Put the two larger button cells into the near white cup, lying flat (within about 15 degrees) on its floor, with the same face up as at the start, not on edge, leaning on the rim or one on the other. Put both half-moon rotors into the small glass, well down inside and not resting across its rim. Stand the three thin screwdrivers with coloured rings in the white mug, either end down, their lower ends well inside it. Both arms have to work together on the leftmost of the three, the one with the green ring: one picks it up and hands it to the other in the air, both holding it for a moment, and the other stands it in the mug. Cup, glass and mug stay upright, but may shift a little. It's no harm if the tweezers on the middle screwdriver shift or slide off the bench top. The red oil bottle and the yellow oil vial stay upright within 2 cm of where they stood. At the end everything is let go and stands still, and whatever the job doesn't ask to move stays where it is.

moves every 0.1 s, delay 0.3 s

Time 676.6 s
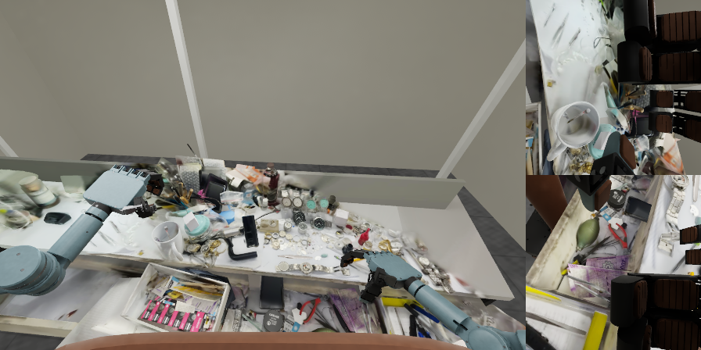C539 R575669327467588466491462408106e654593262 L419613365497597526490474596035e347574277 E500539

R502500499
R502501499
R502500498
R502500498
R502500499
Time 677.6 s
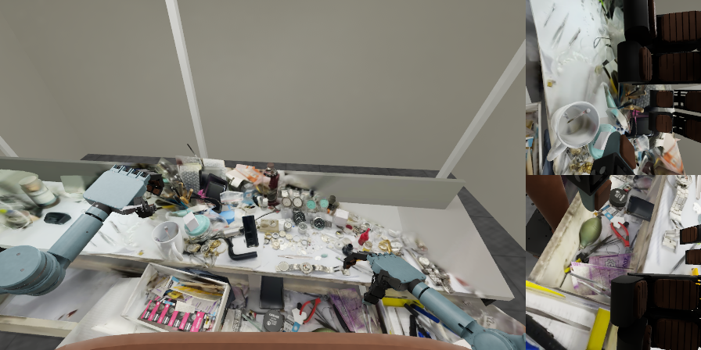C539 R576669325467588466491462408106e655592261 L419613365497597526490474596035e347574277 E500539

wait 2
R503500496
R505500493
R505501493
R505501494
R504500494
R504500494
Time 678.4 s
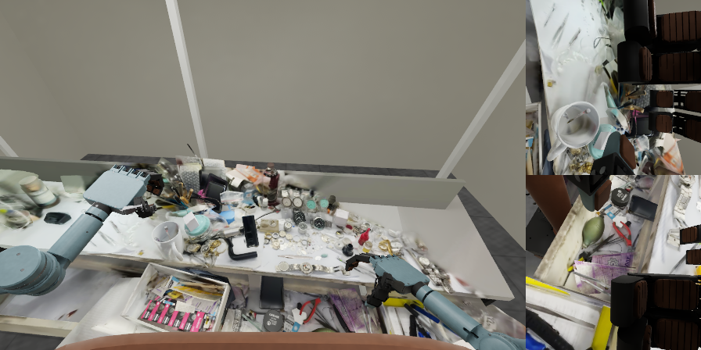C539 R578669323467588466491462408106e656592259 L419613365497597526490474596035e347574277 E500539

R504500495
R504500495
R503500495
R502500496
R502500497
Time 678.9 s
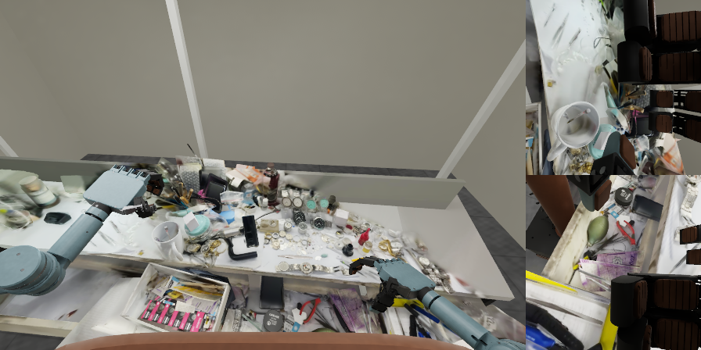C539 R580669320468588466491462408106e657591257 L419613365497597526490474596035e347574277 E500539

R502500497
R502500497
R502500497
R501500498
R501500498
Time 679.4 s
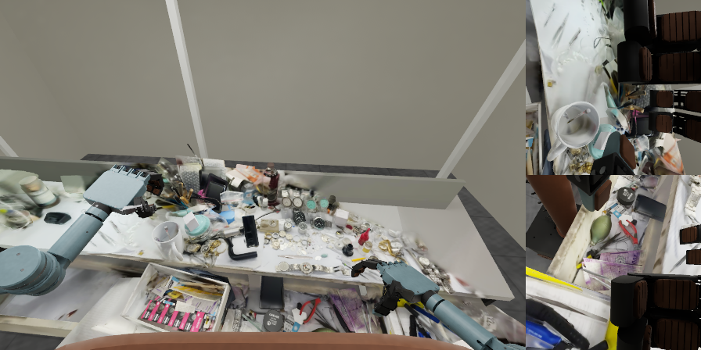C539 R581669318468588466491462408106e658590256 L419613365497597526490474596035e347574277 E500539

R502500498
R502500498
R501500498
R501500498
R501500498
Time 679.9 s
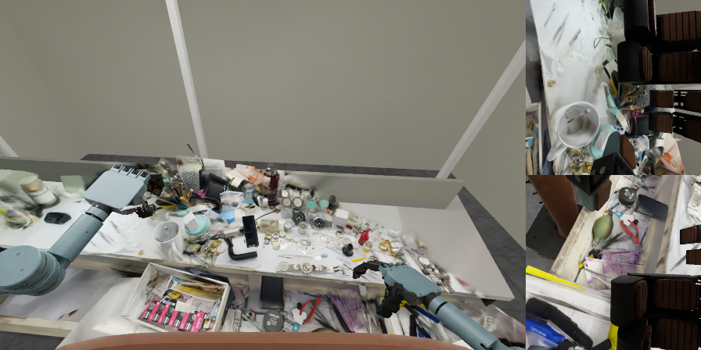C539 R582669317468588466491462408106e658590255 L419613365497597526490474596035e347574277 E500539

R501500498
R502500498
R502500498
R501500498
hold
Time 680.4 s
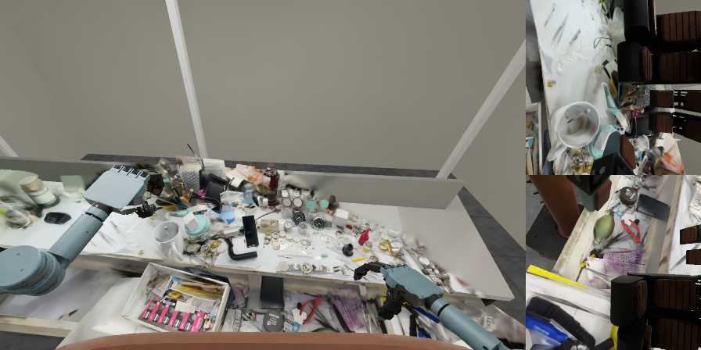C539 R582669316467588466491462408106e659589255 L419613365497597526490474596035e347574277 E500539

hold
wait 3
R500494502500501497500
R499489505501503494500
R495490506502504492500
R494494505502503491500
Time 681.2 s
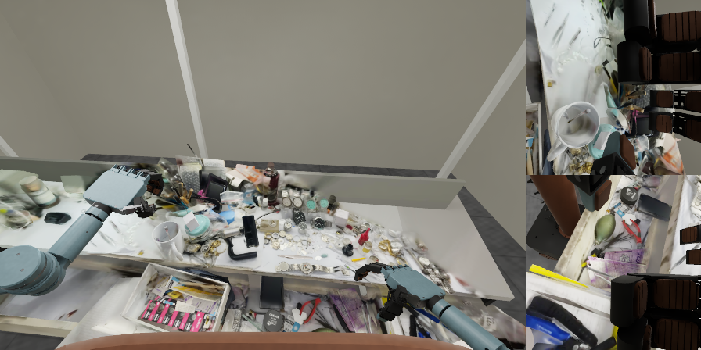C539 R583668316472590467489463408105e658590255 L419613365497597526490474596035e347574277 E500539

R493496504501503493500
R494498505501504493500
R494498505502503492500
R494499504502503493500
R496499503501502496500
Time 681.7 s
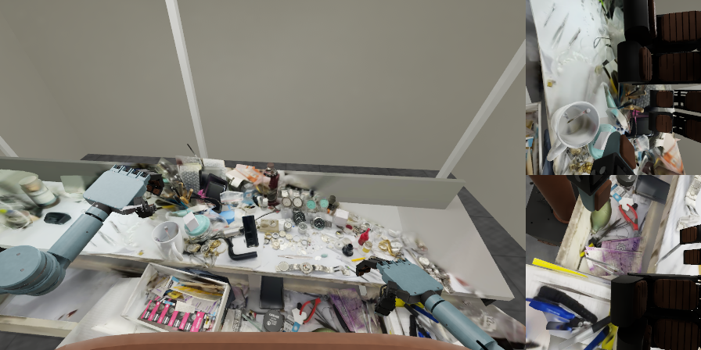C539 R582666319486595472477469408105e656593257 L419613365497597526490474596035e347574277 E500539

R496500502500501497500
R497501503501502495500
R496501503501502495500
R497501503501502496500
R498501503501502497500
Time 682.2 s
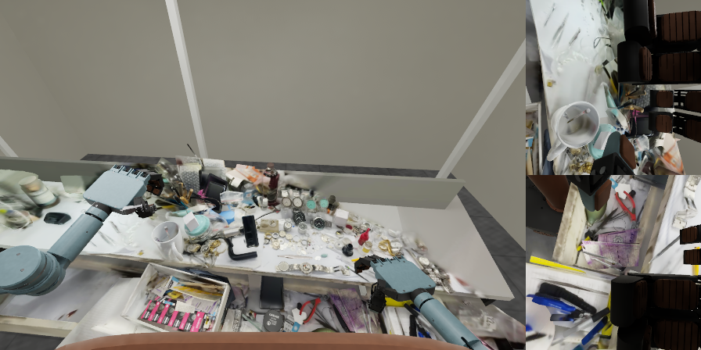C539 R581666321494596474470474408105e651598260 L419613365497597526490474596035e347574277 E500539

R497502502501501497500
R498501501
R498500501500501498500
R499501502500501497500
R498501502501501498500
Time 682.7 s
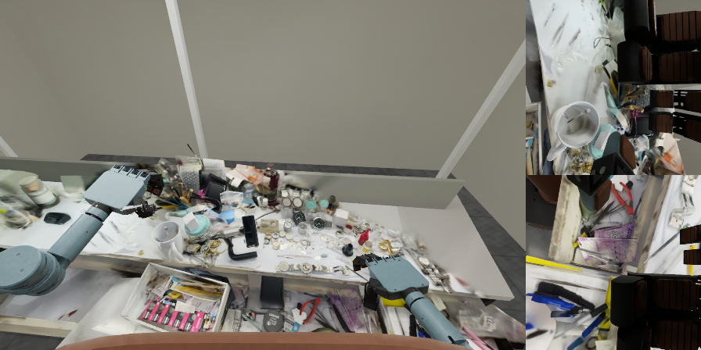C539 R579667322499597476467477408105e647602262 L419613365497597526490474596035e347574277 E500539

R499501502501501498500
R498501502501501498500
R498501502501501497500
R499501501
R498501502500501498500
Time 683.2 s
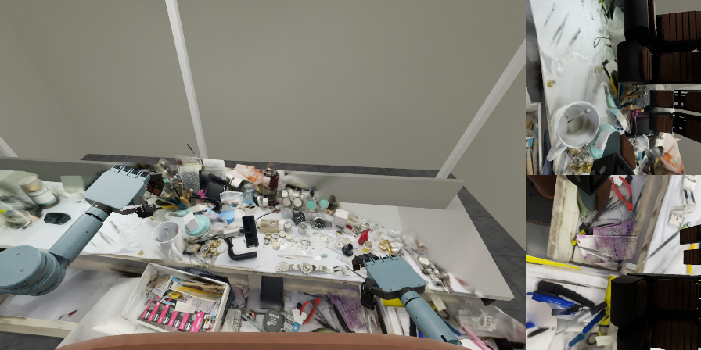C539 R579667323504597477464479409105e644604264 L419613365497597526490474596035e347574277 E500539

R499501502500501497500
R498501502501501497500
R499501502
hold
hold
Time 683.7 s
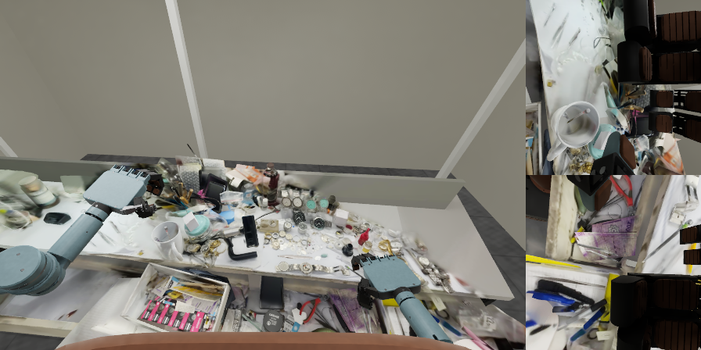C539 R579668323509597477461482409105e642606265 L419613365497597526490474596035e347574277 E500539

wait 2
R499500499
R499502499
R499502499
R500502499
R499502499
hold
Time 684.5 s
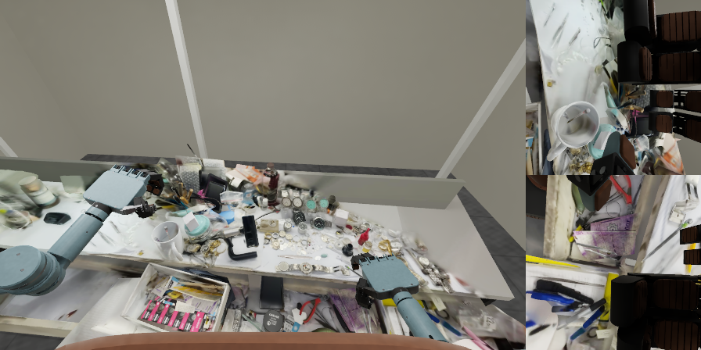C539 R578669323509597477461483410105e640606266 L419613365497597526490474596035e347574277 E500539

hold
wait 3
R500501500
R501502500
R500502500
R500502500
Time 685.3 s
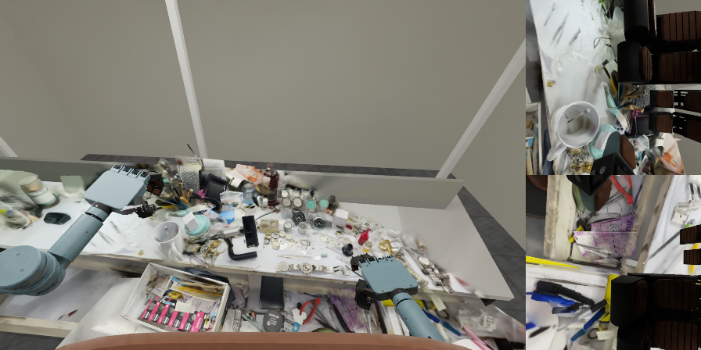C539 R578670323509597477461483410105e640607266 L419613365497597526490474596035e347574277 E500539

R500502500
R500502500
hold
hold
hold
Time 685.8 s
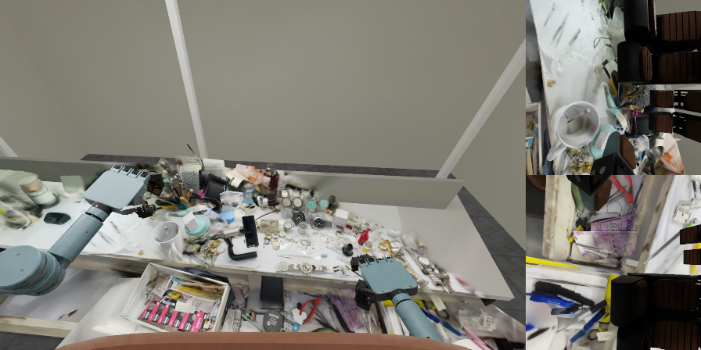C539 R578671323509597478461483410105e640607265 L419613365497597526490474596035e347574277 E500539

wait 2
R502500496
R504500493
R504500493
R505500495
R505500496
R505500496
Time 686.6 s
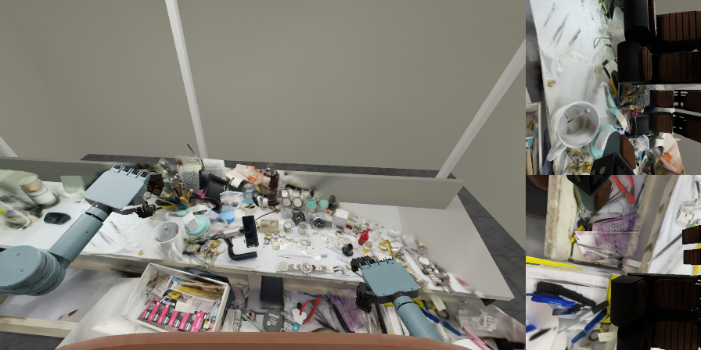C539 R579671321509597478461483409106e641607264 L419613365497597526490474596035e347574277 E500539

R504500496
R504500497
R504500498
R504500498
R504500497
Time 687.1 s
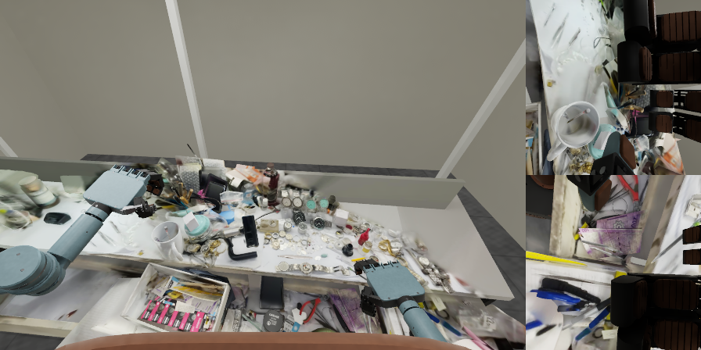C539 R581671319509597478461483410106e642606263 L419613365497597526490474596035e347574277 E500539

R503500497
R502500498
R502500499
R502500499
R502500499
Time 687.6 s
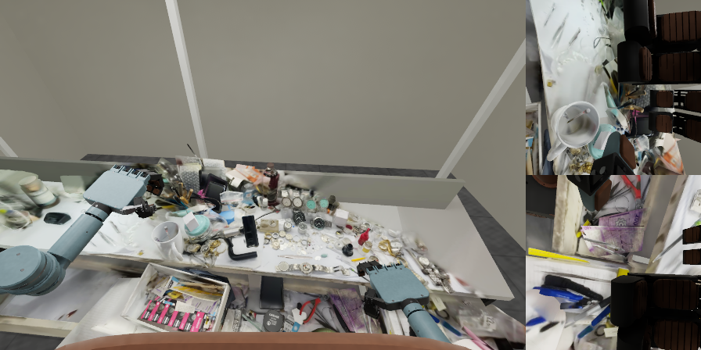C539 R582671318509597478461483409106e644606262 L419613365497597526490474596035e347574277 E500539

R502500499
R502500498
R502500498
R502500499
R502499499
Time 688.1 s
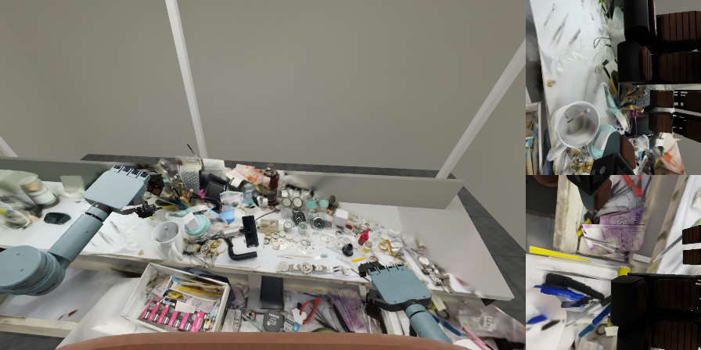C539 R584671317509597478461483409106e645605261 L419613365497597526490474596035e347574277 E500539

R502499498
R502500498
R502500498
hold
hold
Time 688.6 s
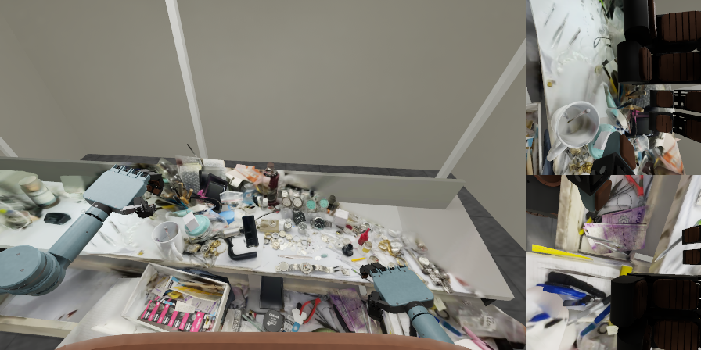C539 R584671316509597477461483410106e646605260 L419613365497597526490474596035e347574277 E500539

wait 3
R500499502500500505500
R500497504499501509500
R503497504499501508500
R502497504499500509500
R502499502499500505500
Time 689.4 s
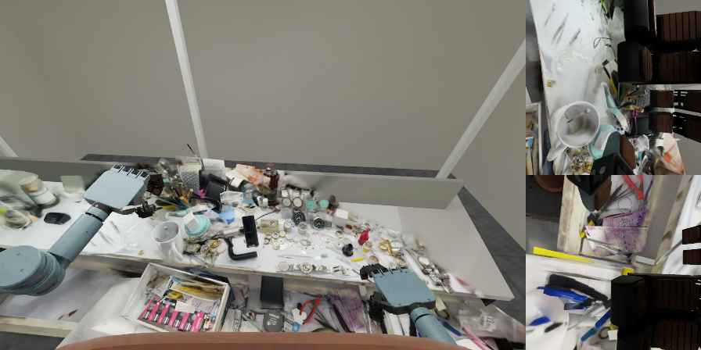C539 R584671316502597476462479410105e647603259 L419613365497597526490474596035e347574277 E500539

R502500501
hold
hold
hold
hold
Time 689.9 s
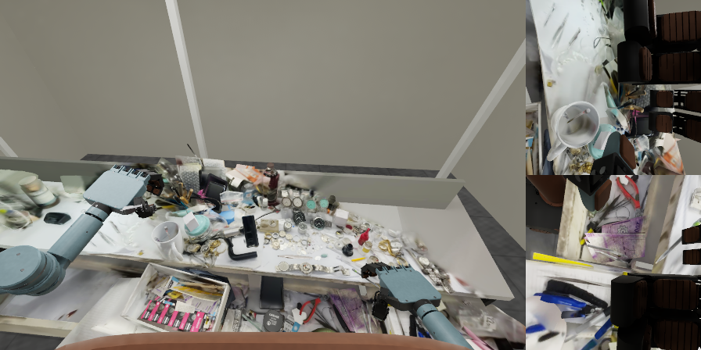C539 R585671317494597475464475410105e650601258 L419613365497597526490474596035e347574277 E500539

hold
R499500501
hold
R499501500
R499502499
R499502499
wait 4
